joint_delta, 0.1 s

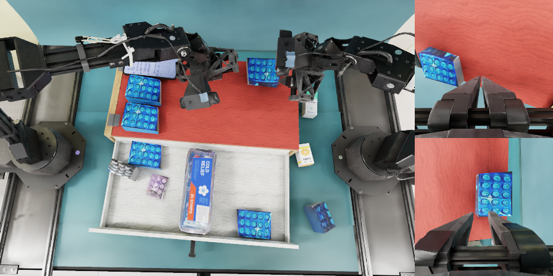R joints -33 -20 36 0 45 -33, 185 -184 192, 27 40 -88, 96 -6 26, 18. L joints 21 17 -3 -2 51 111, 190 -23 169, 14 -40 -91, 1 92 -40, 0. Camera -163 5 806, 28 0 -96, 2 -100 1

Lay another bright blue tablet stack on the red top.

R552542474464502568501 L493439570481481509500
